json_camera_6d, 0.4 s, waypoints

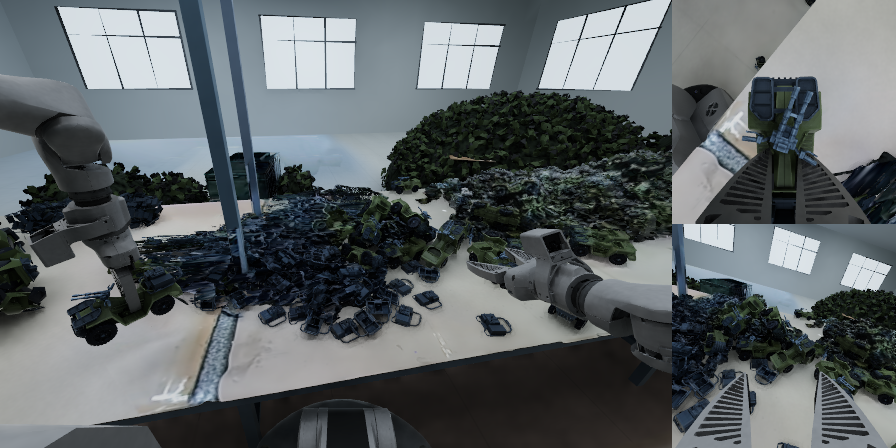R 367 84 647, -6 -10 99, 95 -30 2, 88. L -448 169 593, -6 88 47, -76 -35 55, 29. Base. Camera 605, 0 -89 -46
{"right": {"position": [0.367, 0.084, 0.647], "rotation": [-0.298, -0.948, -0.109, 0.953, -0.302, 0.024], "gripper": 0.088}, "left": {"position": [-0.448, 0.169, 0.593], "rotation": [-0.649, 0.319, -0.691, -0.758, -0.348, 0.551], "gripper": 0.029}, "base": [0.000, 0.000, 0.000]}

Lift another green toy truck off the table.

{"right": {"position": [0.474, 0.141, 0.663], "rotation": [-0.097, -0.990, -0.100, 0.945, -0.060, -0.320], "gripper": 0.090}, "left": {"position": [-0.561, 0.196, 0.586], "rotation": [-0.247, 0.433, -0.867, -0.969, -0.140, 0.206], "gripper": 0.000}, "base": [0.000, 0.000, 0.000]}
